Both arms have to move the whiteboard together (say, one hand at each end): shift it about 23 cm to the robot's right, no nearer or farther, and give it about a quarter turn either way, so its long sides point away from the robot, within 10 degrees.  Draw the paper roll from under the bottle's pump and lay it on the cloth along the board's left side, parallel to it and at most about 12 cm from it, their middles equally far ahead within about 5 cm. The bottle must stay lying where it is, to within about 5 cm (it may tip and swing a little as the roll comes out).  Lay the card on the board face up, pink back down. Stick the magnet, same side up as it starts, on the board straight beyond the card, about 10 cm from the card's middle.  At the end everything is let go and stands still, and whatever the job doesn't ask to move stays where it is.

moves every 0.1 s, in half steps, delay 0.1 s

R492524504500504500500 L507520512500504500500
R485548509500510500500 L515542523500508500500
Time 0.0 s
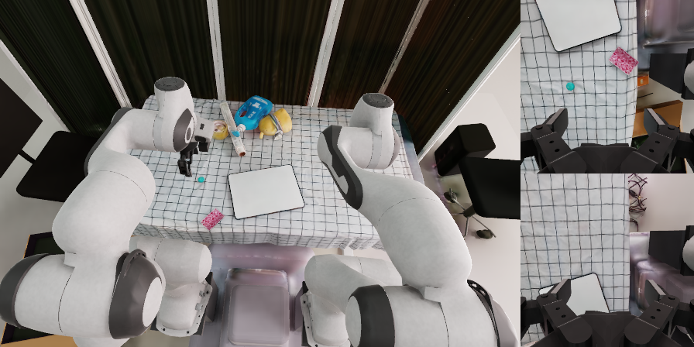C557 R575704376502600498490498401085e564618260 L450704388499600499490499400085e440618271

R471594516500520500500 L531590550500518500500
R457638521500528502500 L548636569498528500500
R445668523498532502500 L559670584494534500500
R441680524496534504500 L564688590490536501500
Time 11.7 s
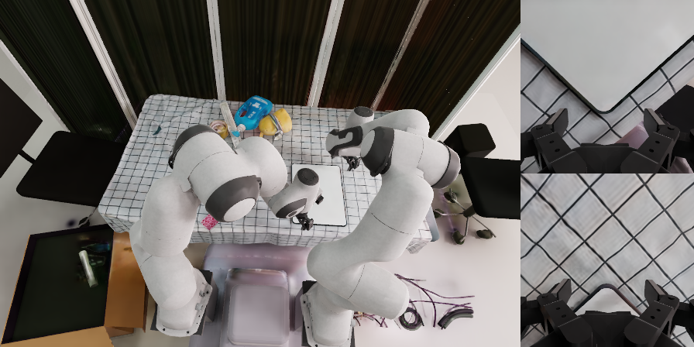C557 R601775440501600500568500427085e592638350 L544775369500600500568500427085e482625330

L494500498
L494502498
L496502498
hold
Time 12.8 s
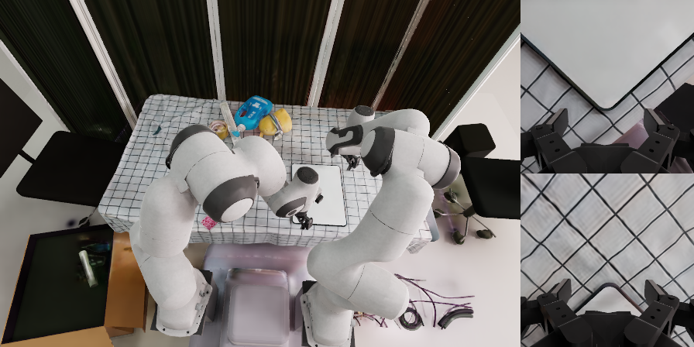C557 R600773441499600500568501426085e592637349 L543772370499600499567500426085e479623329

R464374498500490498500 L427412547500496500500
R438384500500482496500 L391432551
R392422505500468496500 L353468547500492500500
R358458509498460496500 L330494543500492500500
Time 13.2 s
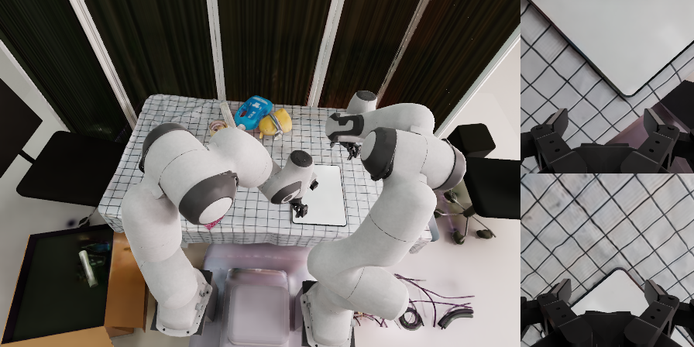C557 R595757444499600501572501430085e588631344 L534760377499600500568500427085e469617325

R332486512498454496500 L320512531500492500500
R325500517498450496500 L321520523502492498500
R327504525500448494500 L324524513504494496500
R336506532500446494500 L326524505504494496500
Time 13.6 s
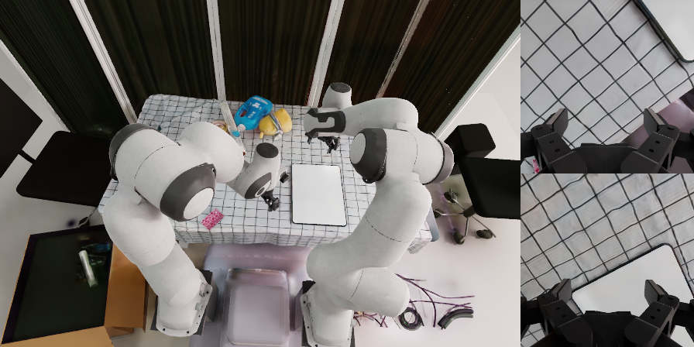C557 R568753446497600500586503449085e581630345 L507761382498600498571500430085e458614323

R340508540501446492500 L326524501504494498500
R342510544501446492500 L326522499504494498500
R341512546501446492500 L351526493506496498500
R339512548501446492500 L377530490506498500500
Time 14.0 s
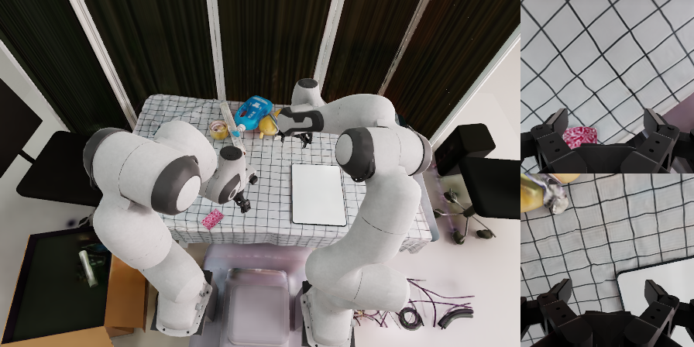C557 R541753450497600499596503474085e574634350 L481766382499600497574498433085e451613323

R337512550504446494500 L415538479506500500500
R335512552504448494500 L440544472506502500500
R335512554504448494500 L460544476
R335512556503448492500 L469546482
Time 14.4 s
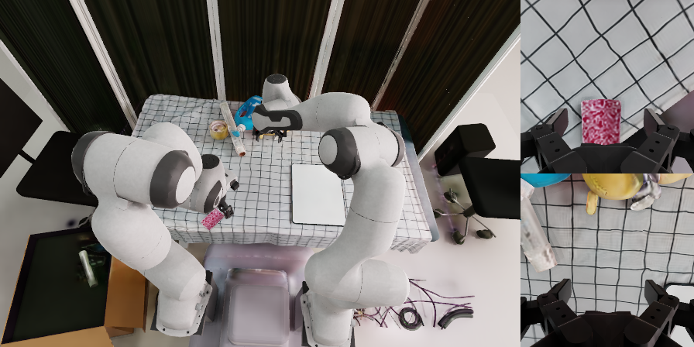C557 R514753454496600498600504501085e565642358 L467770377502600498575498434085e448612323

R343518556505450492500 L478542493502502506500
R349526556505452492500 L484540503502502506500
R397554549506466494500 L489534511500502506500
R440578540506480494500 L491528515
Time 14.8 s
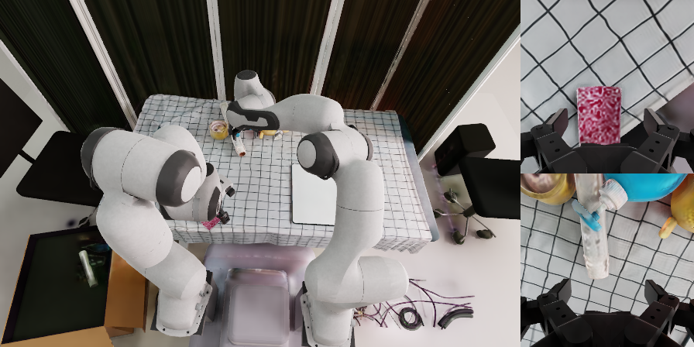C557 R489754458497600498596504526085e554653364 L464774373502600499574498433085e451613325

R482598533505490492500 L493522516
R508604530505496492500 L497518520
R510580527507498492500 L497516520
R504552526512498493500 L497516520
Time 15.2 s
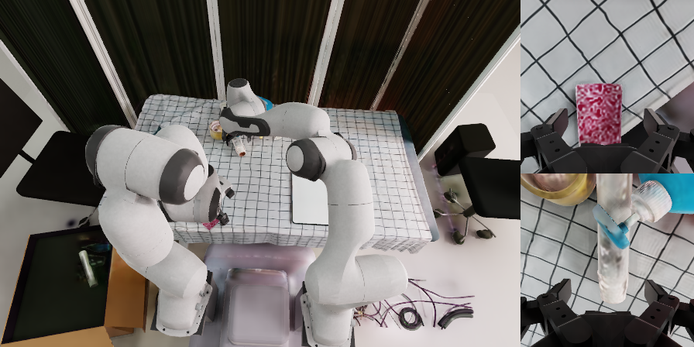C557 R484767460497600495595505531085e549665369 L464775373501600499574498433085e452614327

R497528522511496491500 L497518518
R495514520513496491500 L497518510
R495504520513496491500 L496516504
R497502518511496491500 L498510500
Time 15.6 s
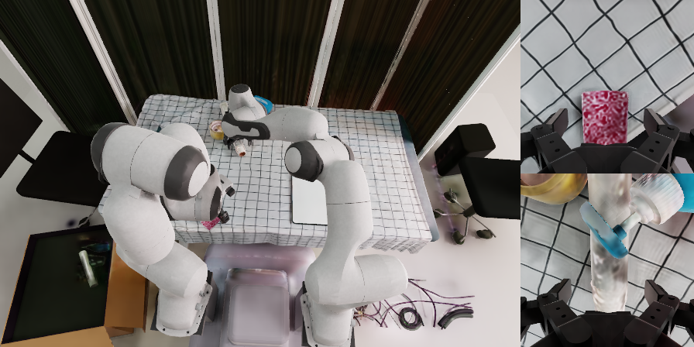C557 R484773460496600495595505531085e549669370 L464776375501600500574500433085e453615329

R499502518511496491500
R501502518511498491500
R501504518511498491500 L502492498
R501504518511498491500 L502492498
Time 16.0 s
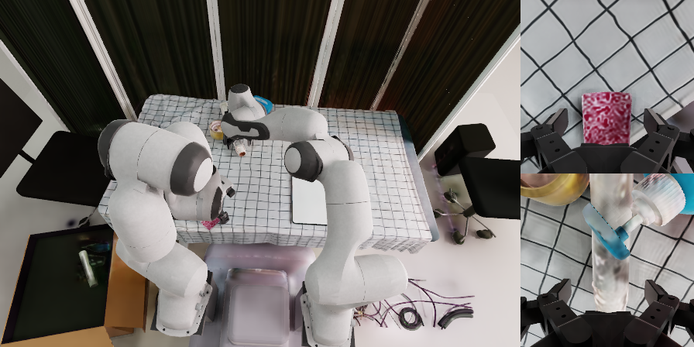C557 R484773461497600495595505531085e548669370 L463778375499600499574500433085e455616332

R499502514510498493500 L502492498
R497502508506500496500 L502492498
R498502504 L502492498
L502492498
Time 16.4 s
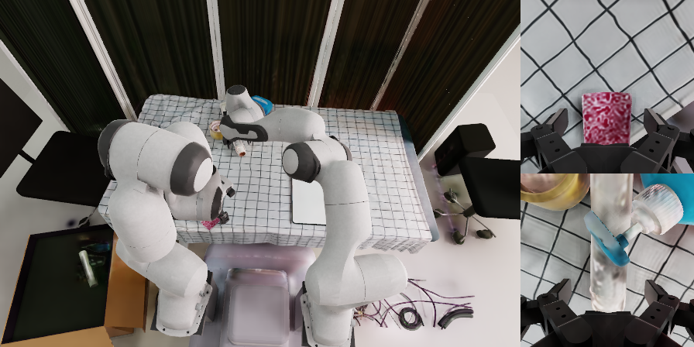C557 R484773462500600499594500534085e547669370 L463778375499600499574500433085e455616332

L502492498
L502492498
L502492498
L500494496
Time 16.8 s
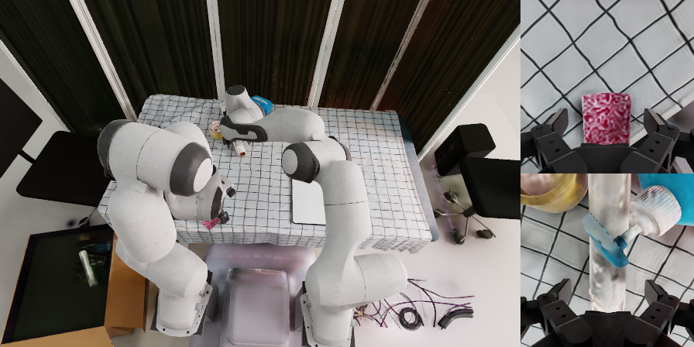C557 R484774463500600500595500533085e547670370 L463778376500600499573500432085e455616332

L500496494
L498498492
L498500494
L500500496
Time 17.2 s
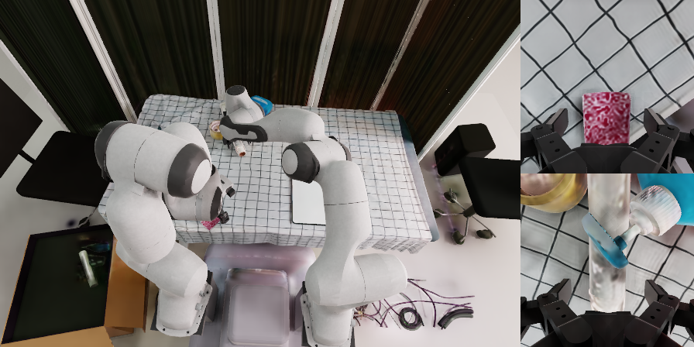C557 R484774463500600500595500533085e547670370 L463777375500600500574500432085e454615331

hold
hold
hold
hold
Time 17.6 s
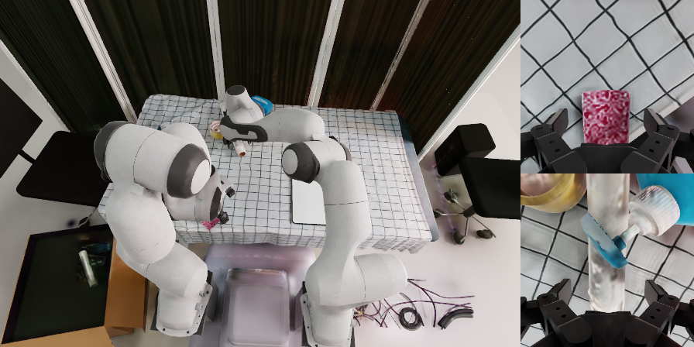C557 R484774463500600500595500532085e547670370 L463777375500600500574500432085e454615330

hold
hold
R496500498500502500477 L500504502500500500481
R496502498500504500477 L500508502500500500481
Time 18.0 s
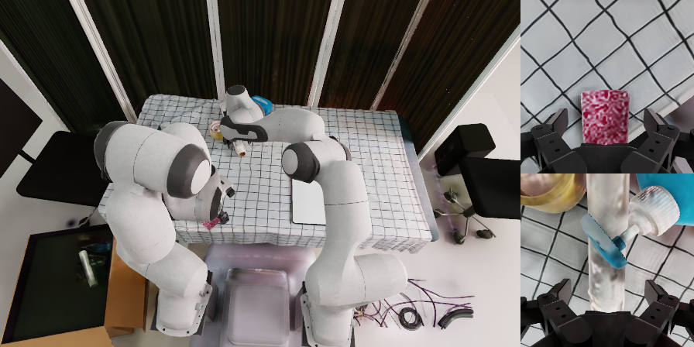C557 R484774463500600500595500532084e547670370 L463777375500600499574500433085e454615330

R498502498500504500464 L500506502500500500472
R498502498500502500479 L500506502500500500486
R498502498500502500469 L498506502500498500480
R498500498500502500482 L498506502500498500490
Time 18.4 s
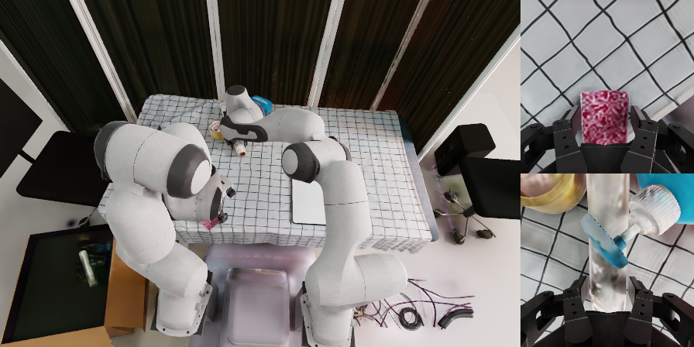C557 R484774463500600500595500531046e547670370 L464777375500600499574500432056e454615330

R498500492500502500460 L498504502500498500480
R499500486500504500460 L498504502500500500489
R494500472500510500460 L497496510500500500460
R491498458500514500460 L497488514500502502460
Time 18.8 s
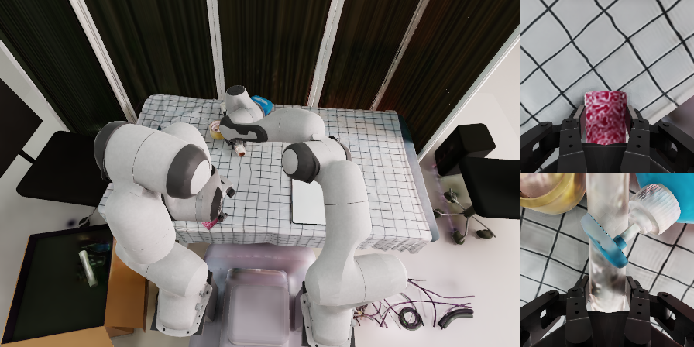C557 R484774463500600500596500530040e547669370 L464777375500600499574499433043e454615330

R486498441500520500490 L494472526500502500460
R483498427498522498490 L496456536500502500460
R481498413498524498490 L493444549503508488490
R500500500500500500490 L500500500500500500490
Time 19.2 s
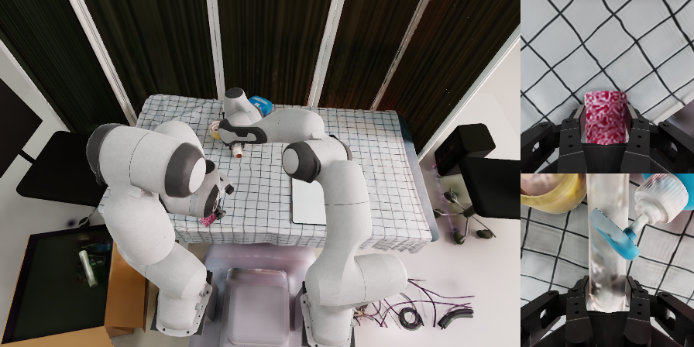C557 R481774460499600501598501522040e547667369 L462774378499600499574500432043e452614329

R500500500500500500490 L500500500
R511500513 L501512488
R511500513 L500510496
R511500513 L496508500
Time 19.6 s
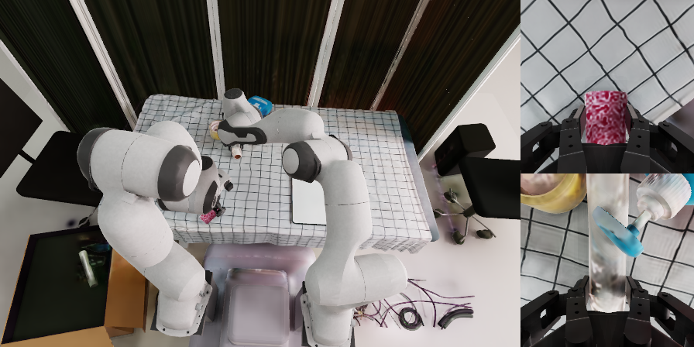C557 R480774460498600501598501519040e547667369 L462773379501600500574499432043e449613326

R509500513 L494508500
R511502487498498496490 L487492521502508494490
R516502463496500494490 L483474543505516486490
R504502442496508494490 L472460562508530471490
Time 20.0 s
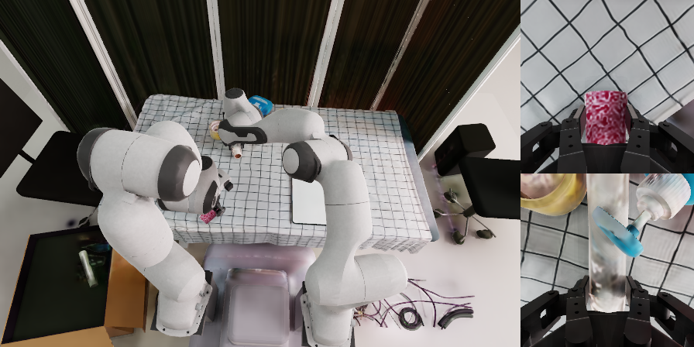C557 R481774460498600502598502519040e547667369 L461772380502600500573499432043e449613326

R495502420496516494490 L467446574510540461490
R488502403496522494490 L467436578511544451490
R483500391496522494490 L465430582513548445490
R487500381496518496490 L463424582516546441490
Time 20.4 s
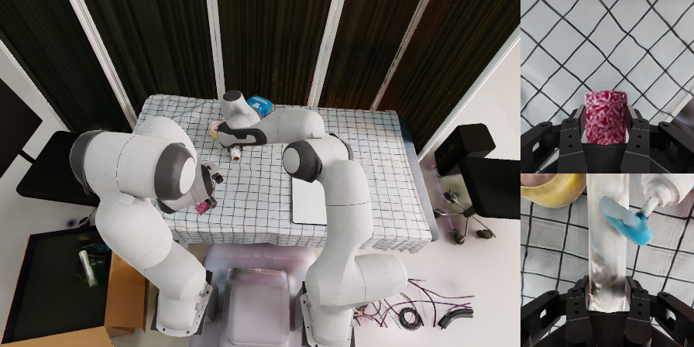C557 R479774456499600501599501513040e547664368 L456768387516599500560490420043e446613325

R492498376498516496490 L463420580518542441490
R506496367498510496490 L468422570518536443490
R515494357498508496490 L474424562518534443490
R524492338498506496490 L479428551520530443490
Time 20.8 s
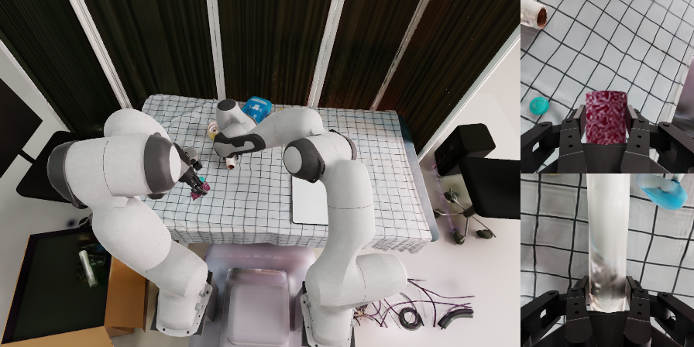C557 R475774443499600501600501507040e547657364 L451757397545589500537481409043e440612324

R531488324498504496490 L479432547521526445490
R536486313498504494490 L477440542521522445490
R542482309498504494490 L476446536519518447490
R546480311498504494490 L478450533519516445490
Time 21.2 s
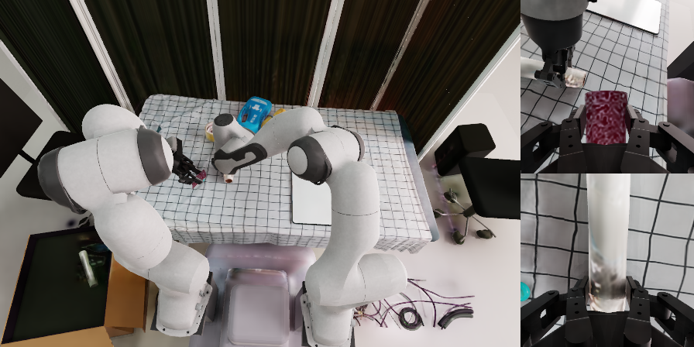C557 R473774424498600501600502507040e548646358 L449744402571571501519482403043e436613325

R549478317500506496490 L478452529517514445490
R564478336502508496490 L478452529516514443490
R579476357502508496490 L478452529518512443490
R615476391502510496490 L478452529518512441490
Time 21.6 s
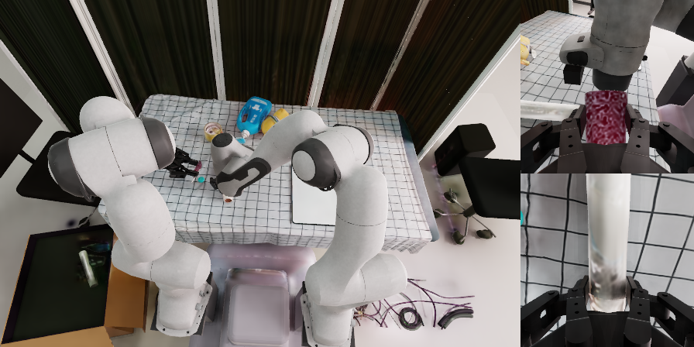C557 R475774400499600499600501508040e549636350 L447732404589545500507486401043e435616335

R643476421502514496490 L478452529518512441490
R669478443502516498490 L480452529518512441490
R680478455502518498490 L482452531518512441490
R682480457502514498490 L486476527513508459490
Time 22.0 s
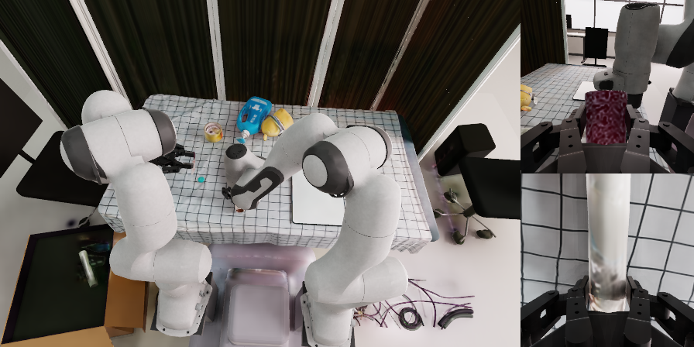C557 R490773390500600499600500505040e554628342 L445720406599516498499494400043e433623347

R680480455502514498490 L489498523508506475490
R675480451502514498490 L493512518505502490490
R673480451502514498490 L497510516506502496490
R628486458504510498490 L499506514506500496490
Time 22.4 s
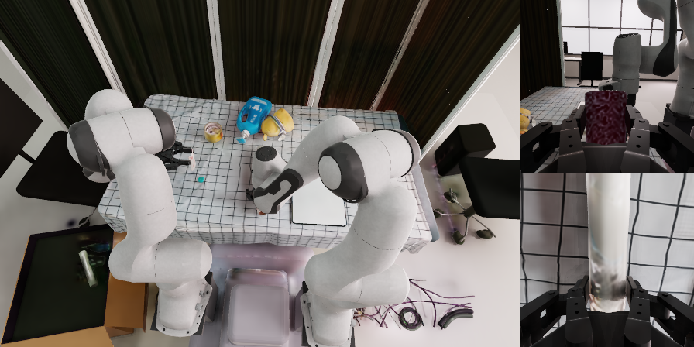C557 R513773387499600498600501500040e561622335 L444718407600503495495497400043e430628355

R584492465504508498490 L497506514506500498490
R542498471504506498490 L497508510
R523500477 L497510508
R519498481 L498508504
